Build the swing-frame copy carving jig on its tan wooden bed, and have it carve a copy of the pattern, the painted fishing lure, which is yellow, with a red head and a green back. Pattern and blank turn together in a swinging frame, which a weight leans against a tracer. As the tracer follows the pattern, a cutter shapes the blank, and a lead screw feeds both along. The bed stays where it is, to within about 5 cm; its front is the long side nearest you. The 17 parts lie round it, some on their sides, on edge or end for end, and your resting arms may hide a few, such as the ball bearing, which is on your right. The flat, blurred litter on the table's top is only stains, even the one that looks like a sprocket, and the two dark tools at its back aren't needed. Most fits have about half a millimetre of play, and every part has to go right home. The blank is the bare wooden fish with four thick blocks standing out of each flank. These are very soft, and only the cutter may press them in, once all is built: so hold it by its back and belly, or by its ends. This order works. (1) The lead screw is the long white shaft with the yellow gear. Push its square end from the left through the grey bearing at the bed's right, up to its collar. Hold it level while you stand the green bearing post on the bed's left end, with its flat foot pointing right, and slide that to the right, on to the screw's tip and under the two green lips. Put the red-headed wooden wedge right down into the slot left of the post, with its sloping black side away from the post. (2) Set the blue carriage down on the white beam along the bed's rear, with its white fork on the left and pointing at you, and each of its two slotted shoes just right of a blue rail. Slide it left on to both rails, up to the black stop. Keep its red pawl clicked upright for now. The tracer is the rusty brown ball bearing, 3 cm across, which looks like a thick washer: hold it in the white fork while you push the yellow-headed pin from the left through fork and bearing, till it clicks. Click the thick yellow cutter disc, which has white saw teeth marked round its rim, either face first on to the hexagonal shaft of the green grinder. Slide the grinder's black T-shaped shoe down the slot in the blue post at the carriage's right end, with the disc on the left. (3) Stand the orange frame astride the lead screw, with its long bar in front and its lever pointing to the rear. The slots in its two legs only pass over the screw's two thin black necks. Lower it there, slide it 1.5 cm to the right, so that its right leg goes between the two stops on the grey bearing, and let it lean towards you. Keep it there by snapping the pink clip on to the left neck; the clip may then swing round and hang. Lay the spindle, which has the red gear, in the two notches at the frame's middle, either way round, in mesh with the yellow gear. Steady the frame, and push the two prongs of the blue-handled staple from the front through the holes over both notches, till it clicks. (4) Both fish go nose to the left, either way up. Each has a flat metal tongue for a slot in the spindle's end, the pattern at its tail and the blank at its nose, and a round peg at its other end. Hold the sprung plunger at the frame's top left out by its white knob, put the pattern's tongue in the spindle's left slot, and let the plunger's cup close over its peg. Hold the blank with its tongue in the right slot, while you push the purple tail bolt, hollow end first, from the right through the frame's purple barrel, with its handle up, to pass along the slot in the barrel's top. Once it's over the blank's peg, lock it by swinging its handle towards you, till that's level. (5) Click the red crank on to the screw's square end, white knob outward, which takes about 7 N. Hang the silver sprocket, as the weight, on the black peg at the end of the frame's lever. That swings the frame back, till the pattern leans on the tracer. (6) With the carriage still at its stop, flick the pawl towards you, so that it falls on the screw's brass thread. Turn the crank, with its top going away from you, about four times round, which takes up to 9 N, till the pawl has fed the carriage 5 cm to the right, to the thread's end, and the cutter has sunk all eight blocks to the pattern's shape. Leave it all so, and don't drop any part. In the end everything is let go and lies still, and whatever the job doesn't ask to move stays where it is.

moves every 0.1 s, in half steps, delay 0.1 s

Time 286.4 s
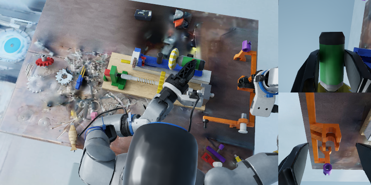C572 R584682315504597526401501511065e584636266 L541669326563496578512599495031e475689282

R507514491496504499500 L507500503505490509490
R505508493 L509500503508490511490
R503506495 L508502501508490511490
R503508495 L508500501508490511490
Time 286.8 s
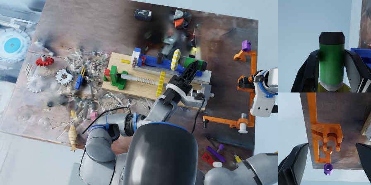C572 R584682314505597526401502511065e584634266 L542671326560500580504600497031e477688283

R503508495 L508498501507490509490
R503508495 L502496502507492505490
R503508495 L500494502506494501490
R503508495 L498490500
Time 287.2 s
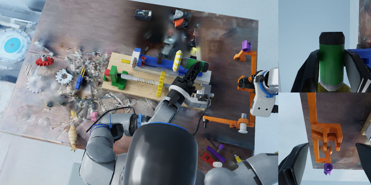C572 R584682314505596526401502512065e584634265 L544672326557502582498600499031e480688283

R503508493 L500490500
R503508493 L500488500
R503508493 L500488500
R503508493 L500488500
